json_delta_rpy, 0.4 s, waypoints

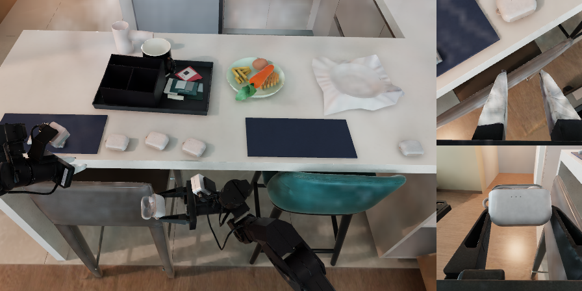R 369 159 18, -22 97 10, 98 22 0, 59. L 449 378 70, 66 -34 -67, -46 -89 0, 33. Camera 5 15 751, 61 2 -79, 6 -100 2

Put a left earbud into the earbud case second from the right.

{"right": {"position": {"x": 0.4, "y": -0.4, "z": 4.1}, "rotation": {"roll": 0.4, "pitch": -0.4, "yaw": -0.2}, "grip": 0.19}, "left": {"position": {"x": 41.4, "y": 84.0, "z": -8.2}, "rotation": {"roll": -6.4, "pitch": -13.1, "yaw": 25.6}, "grip": 0.34}}
